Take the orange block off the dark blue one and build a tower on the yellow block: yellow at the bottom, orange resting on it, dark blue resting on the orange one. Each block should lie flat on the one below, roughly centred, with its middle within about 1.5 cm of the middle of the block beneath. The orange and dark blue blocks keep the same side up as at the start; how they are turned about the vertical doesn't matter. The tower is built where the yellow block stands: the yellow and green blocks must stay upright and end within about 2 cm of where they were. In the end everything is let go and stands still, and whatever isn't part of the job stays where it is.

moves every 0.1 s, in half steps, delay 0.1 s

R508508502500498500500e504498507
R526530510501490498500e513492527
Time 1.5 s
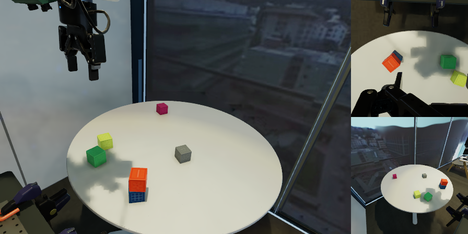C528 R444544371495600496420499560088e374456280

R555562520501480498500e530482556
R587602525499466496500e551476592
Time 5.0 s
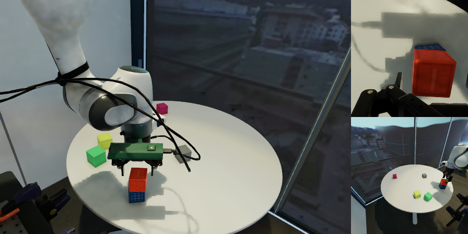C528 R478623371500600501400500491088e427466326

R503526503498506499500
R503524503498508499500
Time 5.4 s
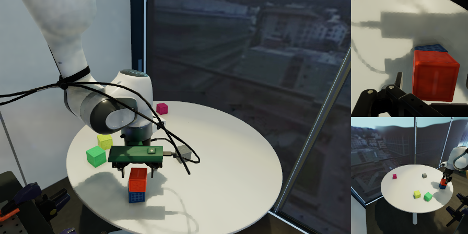C528 R478625371500600501400500491088e429467327

R502514501498506499500
R501512502498506499500
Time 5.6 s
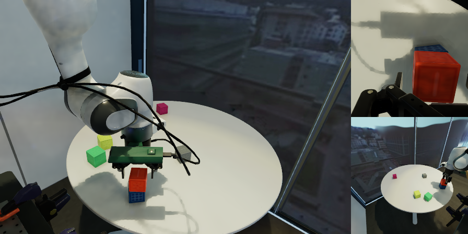C528 R478625371500600501400500491088e429467327

R501512502498506499500
R501512502498506499500
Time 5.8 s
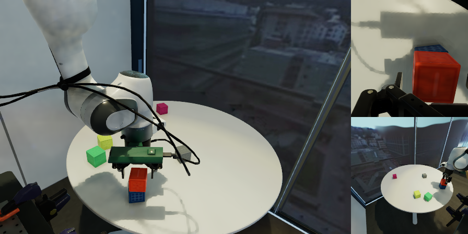C528 R478625371500600500400500492088e429467328

R501512502498504499460
R502510501500504500460
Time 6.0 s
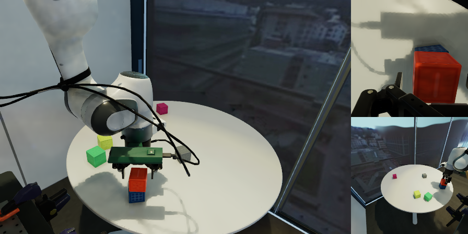C528 R478626371500600500400500493085e430468328

R502506501500502500460
R502502499500502500460
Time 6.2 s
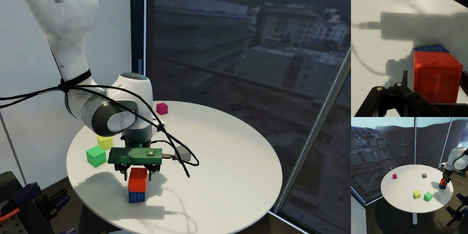C528 R478627371500600500400500494063e430468329

R501500498500500500460
R500498500500500500460
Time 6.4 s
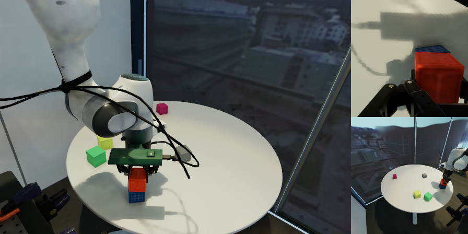C528 R478627371500600500400500494045e430469329

R498498499500500500460
R498498499500500500460
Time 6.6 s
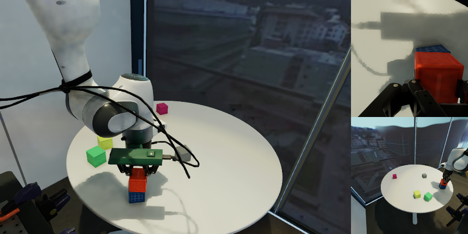C528 R478627371500600500400500494045e430469329

R498474499500500500460
R498450501
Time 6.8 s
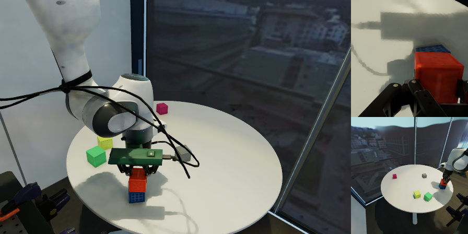C528 R478627371500600500400500494045e430469329

R478422527
R455400549
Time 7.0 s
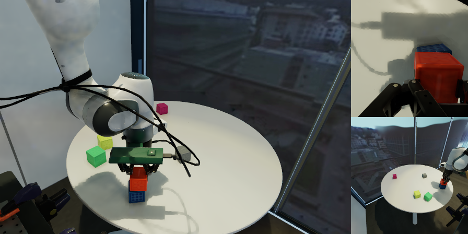C528 R479624373501600500400501494045e428467328

R435416567
R425442572
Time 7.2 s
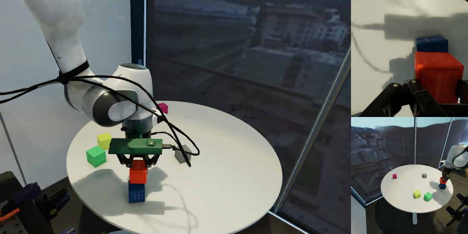C528 R476618378501600501400501493045e424465327

R422470569
R439488545
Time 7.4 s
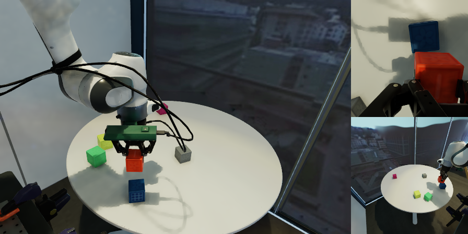C528 R471615385502600501400502493045e420463328

R444496544
R448496550
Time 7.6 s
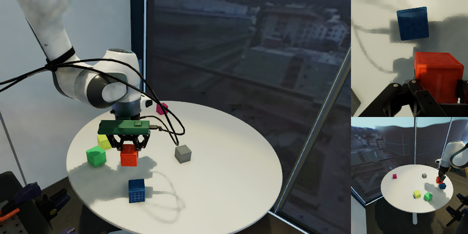C528 R467615389501600501400502494045e419463329

R443498563
R454500551
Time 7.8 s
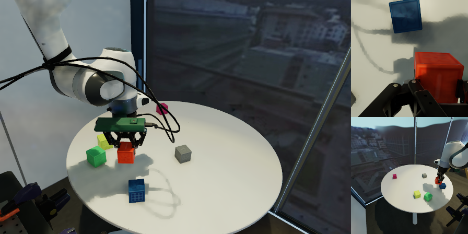C528 R463615393501600501400501494045e418463331

R453504555
R452506557
